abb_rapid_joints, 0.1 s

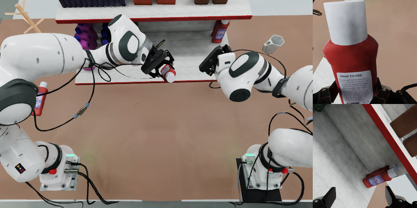R joints -15 -20 48 -149 -114 162 89, 476 -269 267, 88 2 -48, 41 -56 72, 89. L joints -46 16 -3 -113 -51 139 141, 388 -41 238, -18 -59 -79, -50 75 -44, 65. Camera -94 15 1044, 36 0 -93, 0 -100 0
T_ROB_R: MoveAbsJ [-15.1,-20.3,47.6,-148.8,-114.3,161.6,88.8], vmax, fine, tool0;
T_ROB_R: g_MoveTo 88.6;
T_ROB_L: MoveAbsJ [-45.9,15.8,-2.8,-112.6,-50.8,138.5,141.5], vmax, fine, tool0;
T_ROB_L: g_MoveTo 65.3;

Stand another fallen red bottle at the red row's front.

T_ROB_R: MoveAbsJ [-6.6,-31.4,41.2,-152.4,-118.7,169.9,98.5], vmax, fine, tool0;
T_ROB_R: g_MoveTo 88.5;
T_ROB_L: MoveAbsJ [-40.7,27.3,-5.0,-96.0,-58.5,125.7,145.3], vmax, fine, tool0;
T_ROB_L: g_MoveTo 25.9;
